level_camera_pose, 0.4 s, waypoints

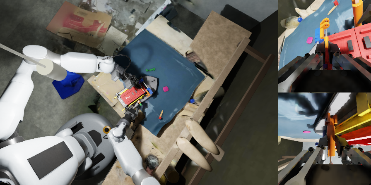R -1 1026 67, 44 55 71, -85 -1 53, 18. L 20 996 164, 72 55 -42, -69 52 -50, 9. Camera 1087, 0 99 13, 100 0 0
R500757267544555571415499553018 L505749291572555458431552450009

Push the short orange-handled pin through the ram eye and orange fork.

R501756268538563568415495553000 L505749291572555458431552450000
